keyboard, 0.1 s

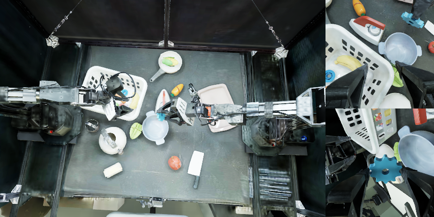R 4 807 193, -84 54 11, 49 82 -30, 50. L -132 795 230, 71 70 9, 37 -26 -89, 44. Camera 962, 0 97 26, 100 0 0

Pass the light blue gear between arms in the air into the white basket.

R> a2 r2 s1 j2 x10 L> d2 r2 s5 i1 e2 l3 z16
